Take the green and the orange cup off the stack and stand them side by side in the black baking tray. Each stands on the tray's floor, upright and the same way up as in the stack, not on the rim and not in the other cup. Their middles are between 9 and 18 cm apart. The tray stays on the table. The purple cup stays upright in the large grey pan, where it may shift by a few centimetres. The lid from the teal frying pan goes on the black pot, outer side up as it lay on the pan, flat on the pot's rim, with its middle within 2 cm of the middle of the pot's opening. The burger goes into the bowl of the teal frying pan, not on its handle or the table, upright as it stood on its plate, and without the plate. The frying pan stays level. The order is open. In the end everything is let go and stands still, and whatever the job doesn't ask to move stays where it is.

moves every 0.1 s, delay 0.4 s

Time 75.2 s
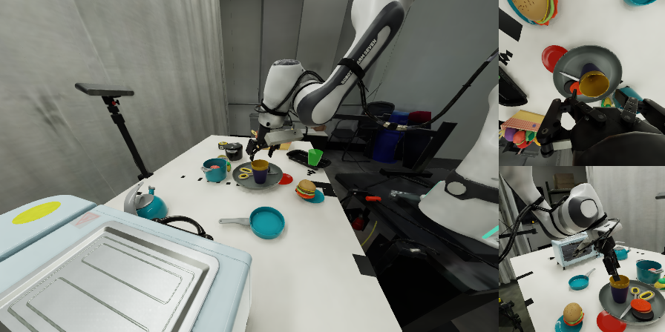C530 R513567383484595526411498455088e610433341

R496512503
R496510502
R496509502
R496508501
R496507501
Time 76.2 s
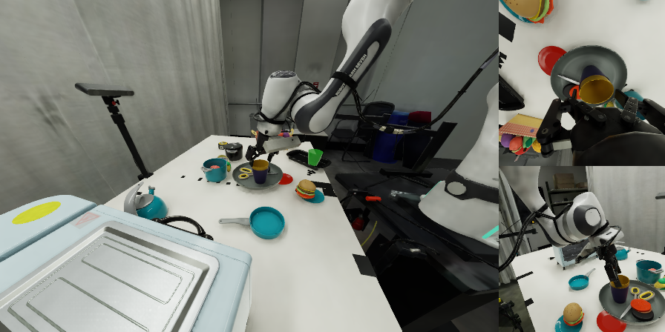C530 R513573384486596526410499455088e606436343

R498501501
R498501501
R498501501
R498501501
hold
hold
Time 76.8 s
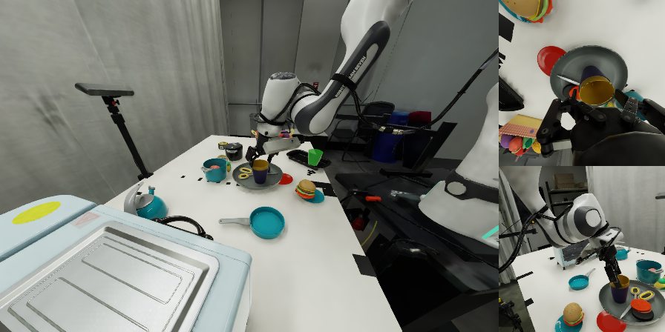C530 R513574384485595526410499456088e605436343

hold
R500499500500500500460
R500499500500500500460
R501500500500500500460
R501500500500500500460
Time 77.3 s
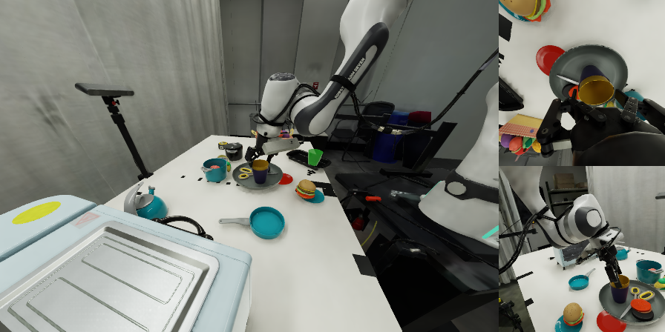C530 R512574384485595527410499456088e605437343

R501500500500500500460
R501500499500500500460
hold
hold
hold
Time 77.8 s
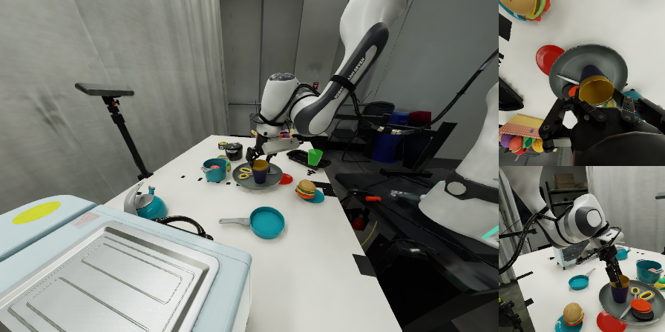C530 R512574384485595527410499456079e605437343

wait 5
R503491499
R504482499
R504465499
R505449499
R508440498
R511437497
R519447502499500497490
R524459507499501496490
R536475518498504496490
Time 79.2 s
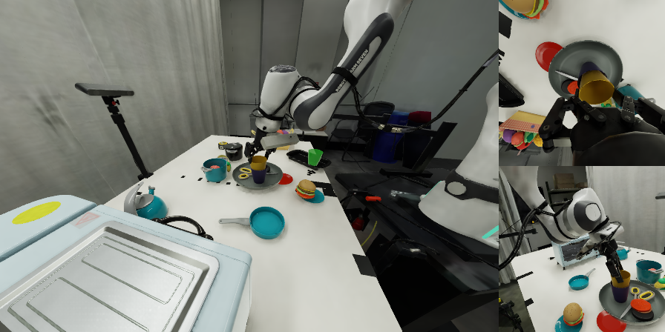C530 R510567385483595528410497457078e608434341

R543486528498505497490
R555496539498509497490
R562501547498511497490
R566505551498514498490
R566507552498516500490
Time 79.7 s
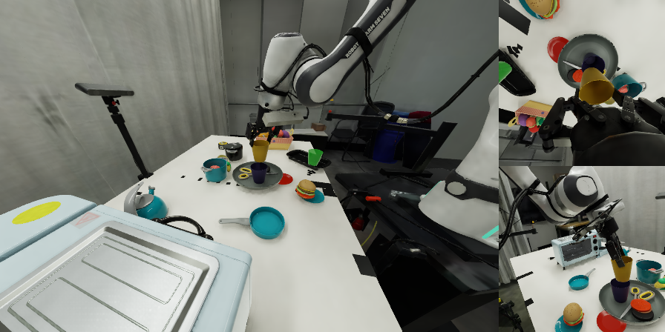C530 R514551389485594529408497460078e617428338

R565509551498518500490
R564511551498519501490
R562512550498520501490
R560513550498520501490
R558517551498520501490
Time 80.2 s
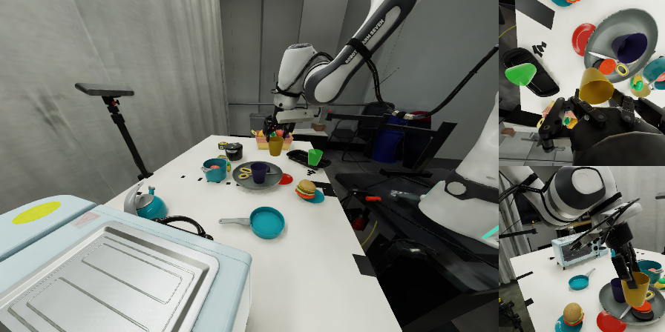C530 R535554410493595531403500477078e622426341

R556520552498519502490
R551523549498516502490
R545524547498514502490
R535524540498510501490
R527523535498508501490
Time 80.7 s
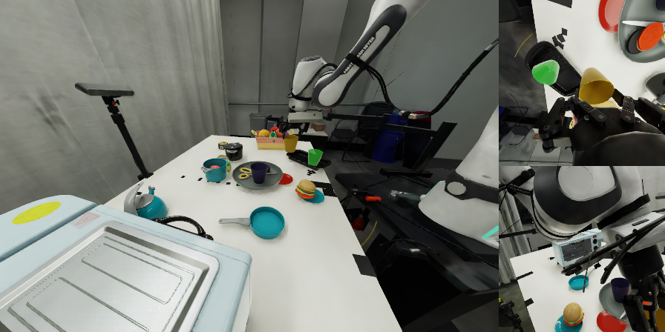C530 R560559431501595532400501502078e625427346

R515522525498504501490e489515519
R508520518e489514515
R502514510
R498508506
R496503503
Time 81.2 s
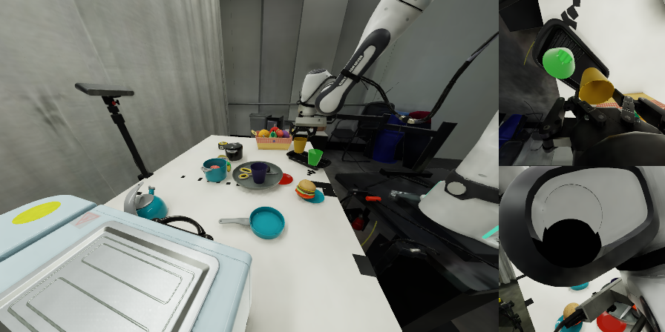C530 R577567446506595531402500519078e625431354

R496500503
R497499502
R498499502
R499500502
R499500502
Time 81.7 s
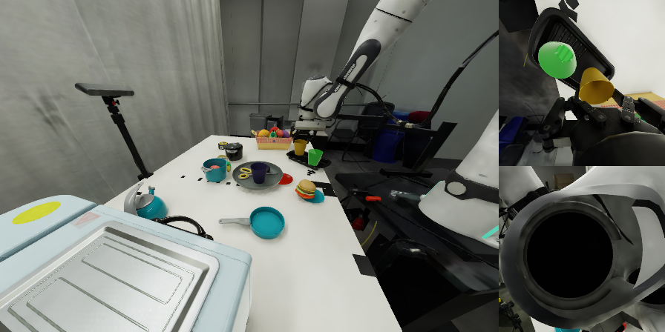C530 R579572449506595530402499520078e622434358

R499500502
R499500502
R499500502
hold
hold
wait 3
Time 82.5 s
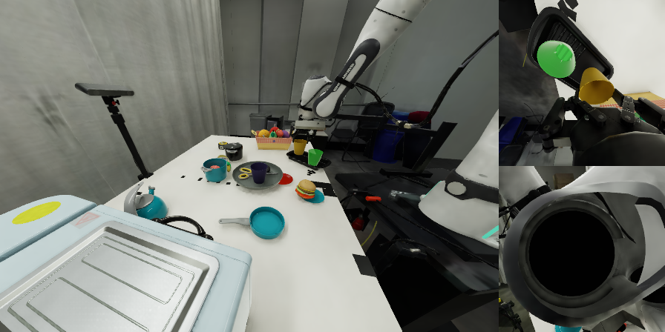C530 R579571450505595530402499520078e622434358

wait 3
R501507499
R501514500
R500515500
R499516502
R498515503
R497513503
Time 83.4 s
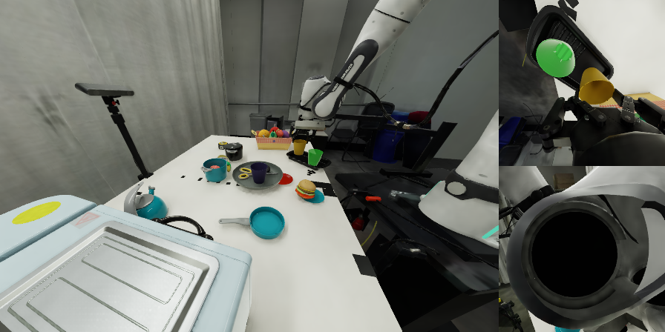C530 R579572450505595529402499519078e622434358

R497510503
R497509503
R497509503502501502490
R497508502502501502490
R497507502502501502490
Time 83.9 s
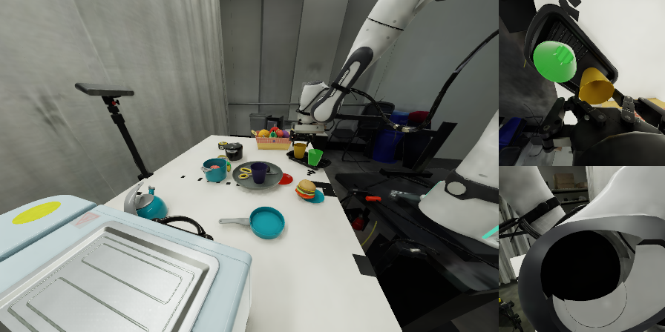C530 R579577449506596528402501518078e620437361

R496506502502501502490
R497506501
R498506500
R498506499
R498506499
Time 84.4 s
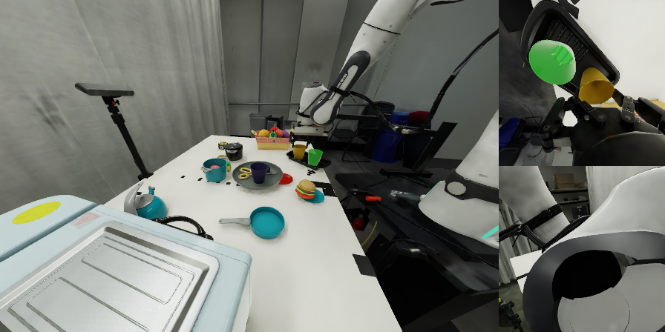C530 R579580450506596528402501518078e619438362

R498506499
R498506499
R498506499
R499506498
R500505498
R500505497
R500505497
R500505497501500500514
R500505497501500500510
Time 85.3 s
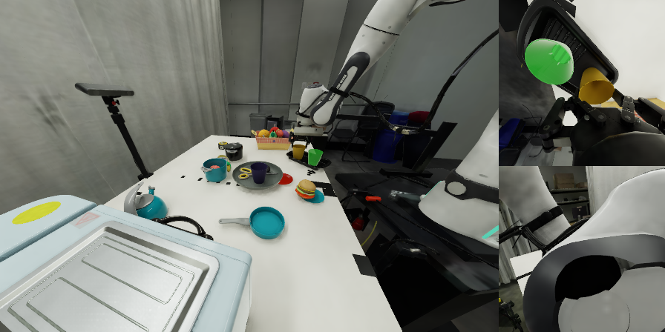C530 R579580451505596529402499519078e618438362

R500505497501500500510
R501504497
hold
R501497500
R501496500
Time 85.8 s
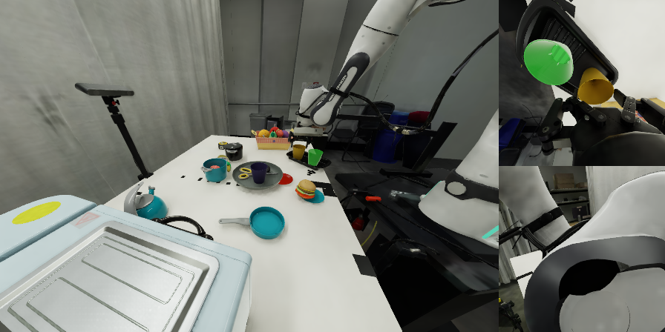C530 R578581450505595529402499519086e618439362

R501495500
R501496500
R501496500
R500496500
R500496500
R500496500
R501496500
R501496500
R501496500
R501496499
R501496499
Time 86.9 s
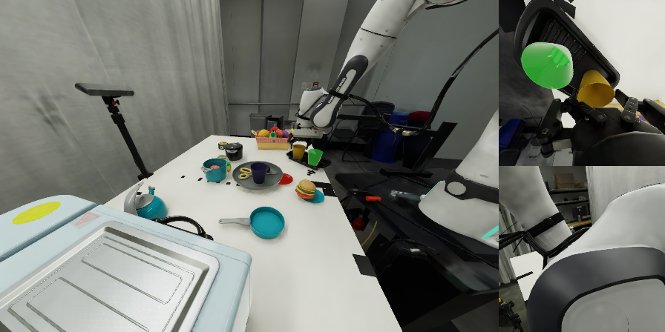C530 R578582450505596529402499519088e617440362

R501496499
R501496499
R501496499
R501496499
R501496498
R501497498
R501497498
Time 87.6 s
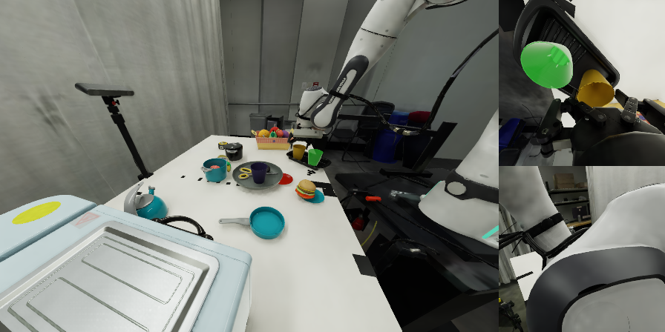C530 R578582450505595530402499519088e617440363

R501497498
R501497498
R501497498
R501497498
R501497498
R501498498
R501499498
hold
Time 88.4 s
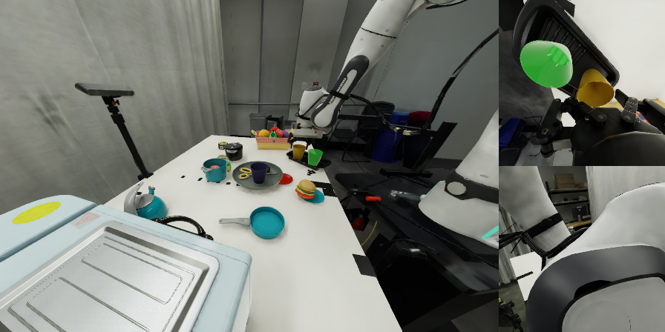C530 R578582450505595530402499519088e617440362

hold
hold
hold
hold
R500492500
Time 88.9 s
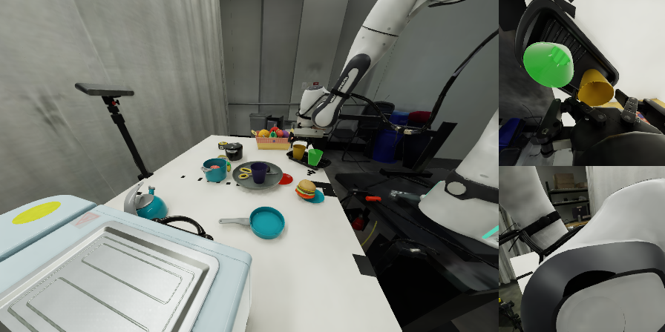C530 R579581450505595530402499519088e618439362

R500483500
R499474495499499499500
R500469489498497499500
R497470471496493498500
R494474456495490498500
R491479437493485498500
R490483425492481497500
R489487416490476497500
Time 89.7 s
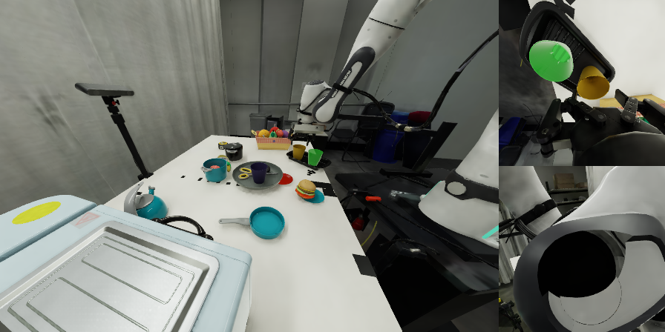C530 R578575449504595531402498518088e620435359

R489488412490474496500
R489490411489472496500
R490491412489471497500
R489492413489471497500
R488492414489471497500
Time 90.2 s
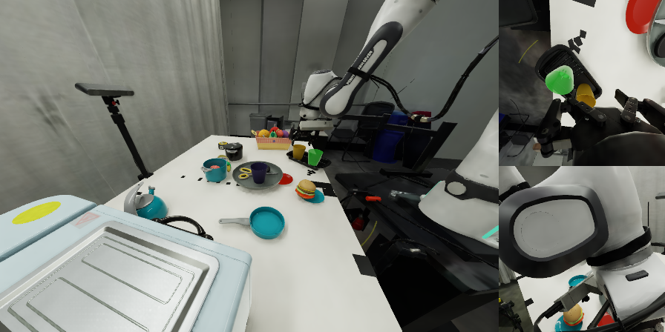C530 R572569427501597524400501498088e626427348

R487494415490472497500
R486496416490473497500
R487501423491476498500
R488505429492479498500
R490511443494484499500
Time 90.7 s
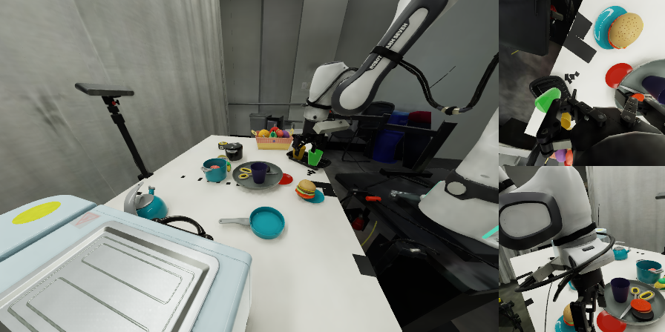C530 R566568393498599511407502463088e631422336

R491515454495488499500
R492517471496493500500
R491519483497496501500
R490515492497498502500
R490512496498499502500
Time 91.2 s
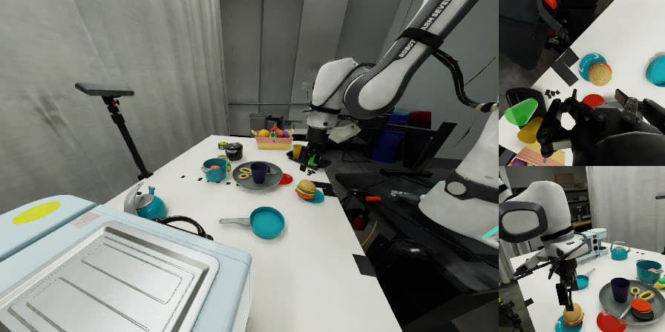C530 R562570366500600502421501439088e632420328

R490508498
R490505499
R490503499
R490503499
R491503499
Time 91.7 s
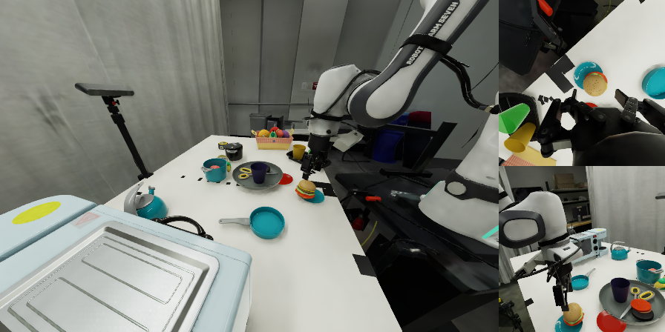C530 R562574360501600501423501436088e630421329

R492503499
R492502499
R492502499
R492502499
R492502499
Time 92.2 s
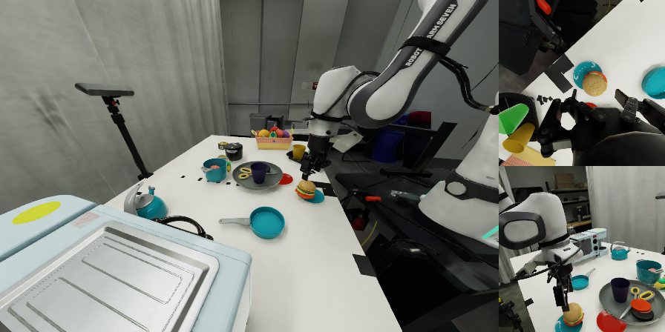C530 R562574360500600501423500436088e629421329

R492502499
R493502499
R494502500
R496501501
R497501501
R498500501
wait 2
R498509501
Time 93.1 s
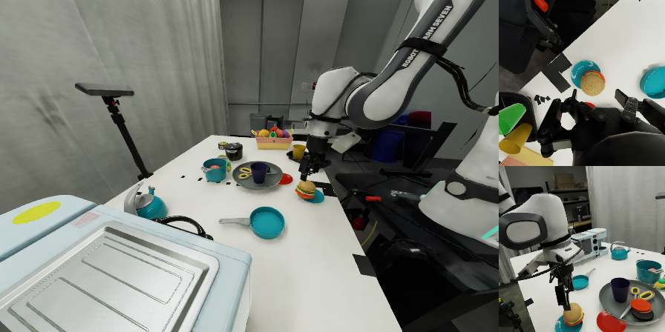C530 R560575359499600500424499435088e628421330

R497518501
R497526500
R498529501
R498524503
R498521504
R498518504
R498515503
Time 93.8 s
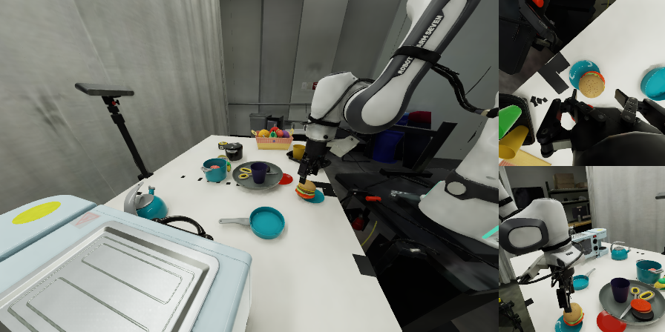C530 R560579359498600499424498435088e625423333

R499513502
R499512502
R499509503
R499507503
R499506503
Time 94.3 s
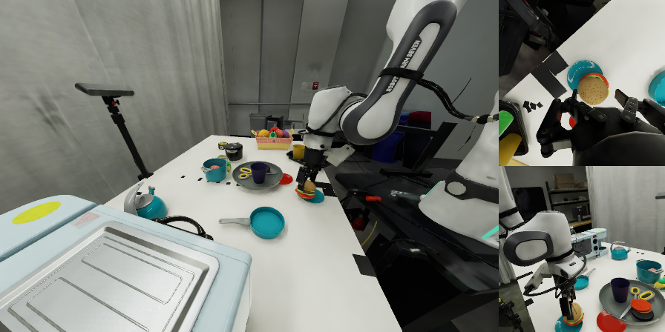C530 R559586359499600498424498434088e619427338

R501504502
R504502501
R504501501501501499460
R503500501501501499460
R503500502501501499460
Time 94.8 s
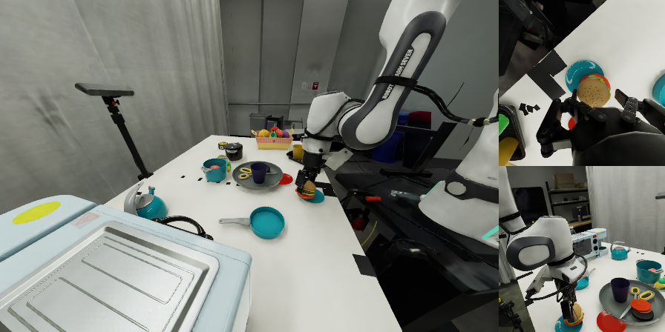C530 R559589359499600498424498435088e616428340

R503500502501501499460
R504501501501501499460
R504501501501501499460
R504501501501501499460
R504501501
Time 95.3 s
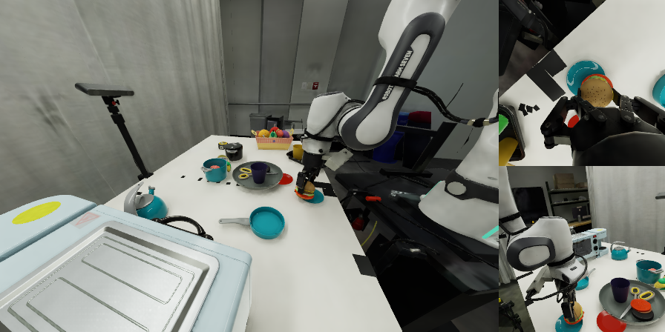C530 R559590359499600498424498434070e616429340

R504501501
R504501501
R504501501
R504501501
R504501501
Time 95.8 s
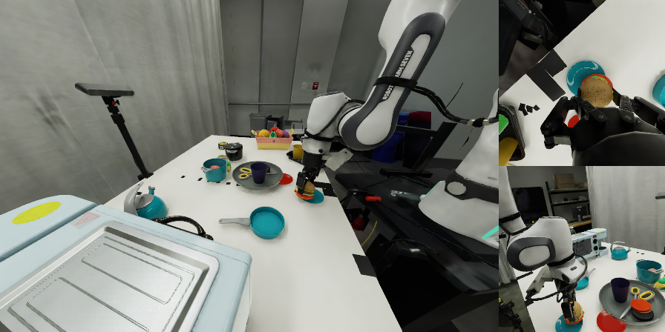C530 R559590359499600499424498434070e616429340

R504501501
R504501501
R504501501
R504501501
R504501501
R504501501
R503492501
R503483501
R497474496
R491466490
R477462478
R466462469
R453467459
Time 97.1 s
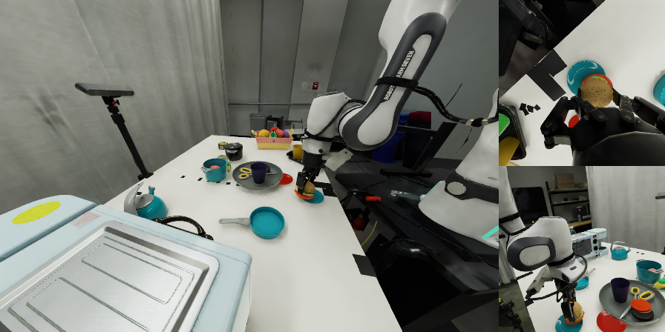C530 R559589359499600499424499435070e617428339

R444472451
R438478446
R436483445
R438491450
R442497455
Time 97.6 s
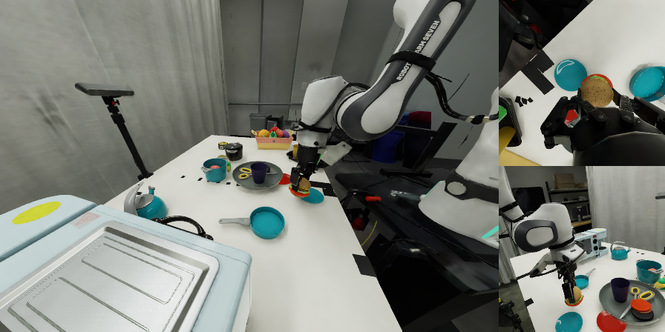C530 R548579350498600500425499434070e619425333

R450505464
R456509470
R468513480
R478515487
R487511495
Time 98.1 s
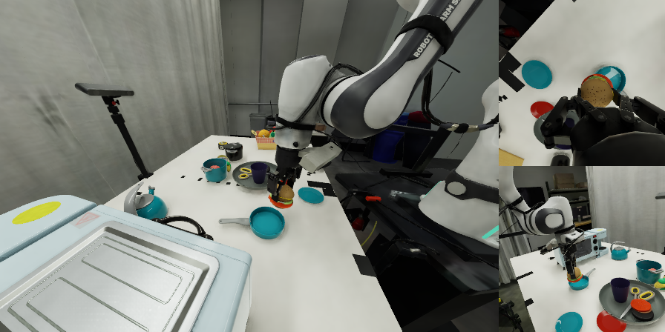C530 R526574330497600500424498435070e613428329

R492505499
R495499501
R496496502
R497495501
R498495501
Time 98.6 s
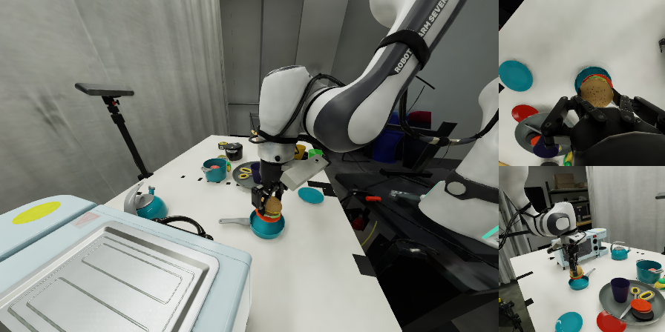C530 R517579323498600499424498435070e604434330

R498495501
R498495501
R498495501
R498495501
R498496501
R499496500
R500497500
R500498500
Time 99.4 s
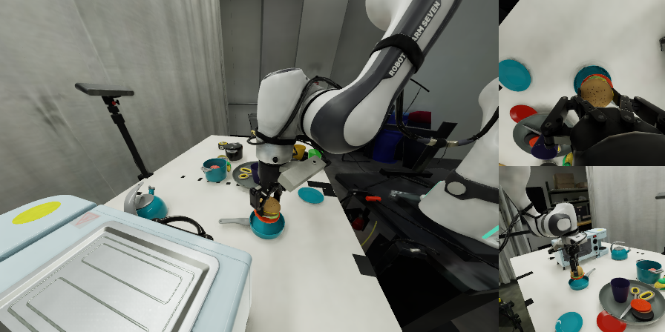C530 R516579323498600498424498435070e603435330

R501498500
R501498500
R501498500
R501498500
R501498500
R500498500
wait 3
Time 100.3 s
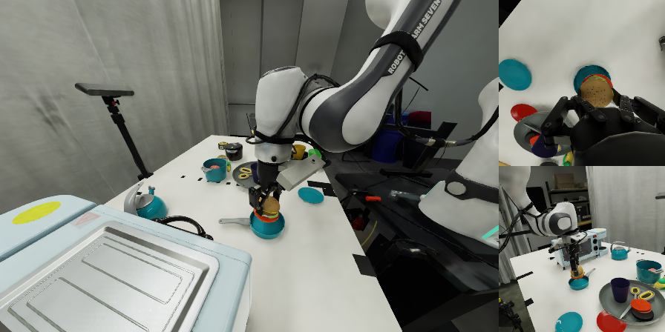C530 R516579323499600499424499435070e603435330

hold
R500502500
R498506500
R498515500
R497521499
R496522499
R495523498
R494521498
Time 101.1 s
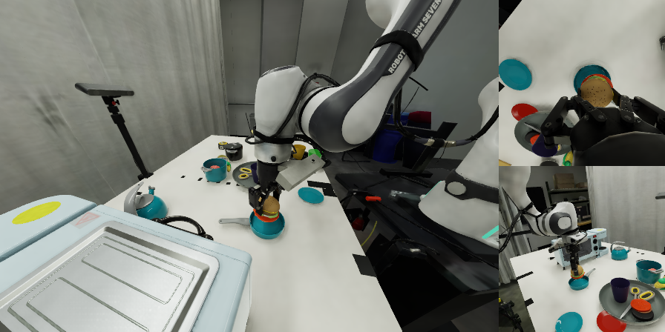C530 R516579323500600500424499435070e603435330

R493519498
R493514498
R493512498
R494512498
R494511498
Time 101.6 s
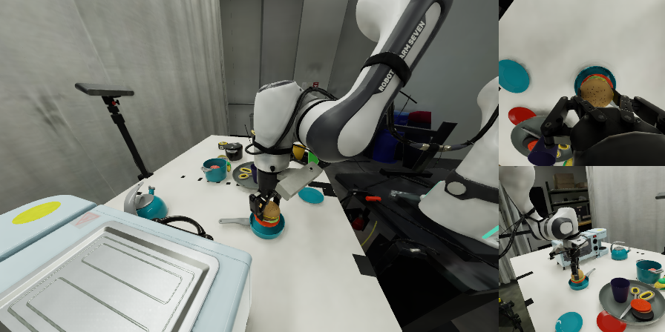C530 R517585323502600500424501435070e599438331

R495511498
R495510498
R496508498
R497506498
R497505498499500503519
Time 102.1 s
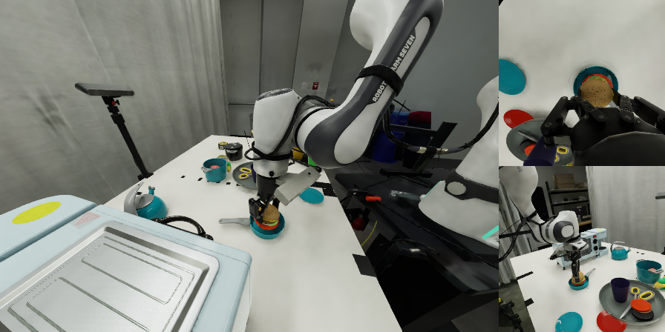C530 R517588323502600500424501435070e597440331

R496505498499500503519
R497505497499501503519
R497505497499501502512
R498505497
R498505498
